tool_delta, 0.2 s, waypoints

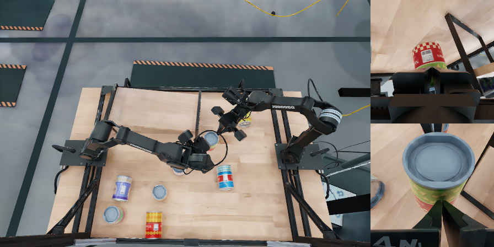R 150 913 373, -59 67 -45, -60 0 80, 0. L 81 913 316, 51 65 57, -59 -22 78, 0. Camera 1035, 0 91 42, 100 0 0

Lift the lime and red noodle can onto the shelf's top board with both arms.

R540498466498501501500 L461514467503499501500
